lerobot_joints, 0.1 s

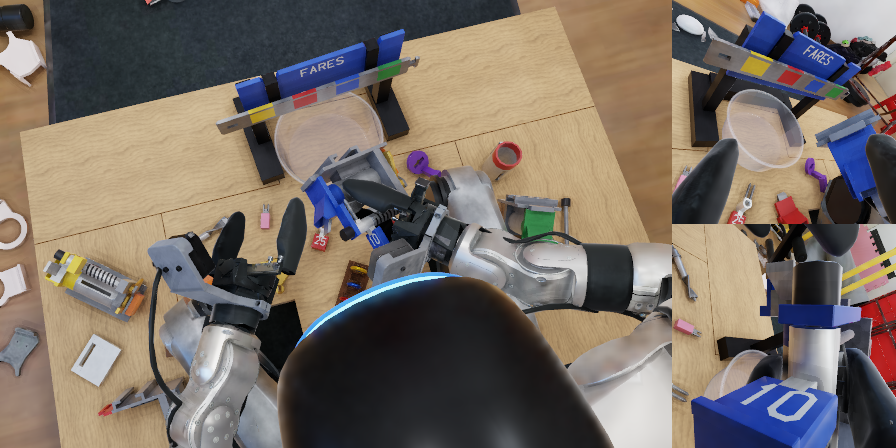R joints -24 -55 49 -32 -12 16 -15, 260 -47 372, 76 61 -24, 49 -29 82, 30. L joints -6 37 -9 -35 -68 22 10, 275 55 382, 81 -55 -21, -34 -73 59, 79. Camera 118 34 942, 21 -9 -97, -38 -92 0
{"right_j1.pos": -24.2, "right_j2.pos": -55.4, "right_j3.pos": 49.1, "right_j4.pos": -31.8, "right_j5.pos": -12.3, "right_j6.pos": 16.4, "right_j7.pos": -14.7, "right_grip.pos": 36, "left_j1.pos": -6.2, "left_j2.pos": 37.5, "left_j3.pos": -8.9, "left_j4.pos": -34.7, "left_j5.pos": -68.4, "left_j6.pos": 21.6, "left_j7.pos": 10.3, "left_grip.pos": 93}

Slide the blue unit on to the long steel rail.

{"right_j1.pos": -24.2, "right_j2.pos": -55.4, "right_j3.pos": 49.1, "right_j4.pos": -31.8, "right_j5.pos": -12.3, "right_j6.pos": 16.4, "right_j7.pos": -14.7, "right_grip.pos": 0, "left_j1.pos": -8.5, "left_j2.pos": 31.4, "left_j3.pos": -17.7, "left_j4.pos": -37.2, "left_j5.pos": -78.6, "left_j6.pos": 13.5, "left_j7.pos": 21.6, "left_grip.pos": 94}
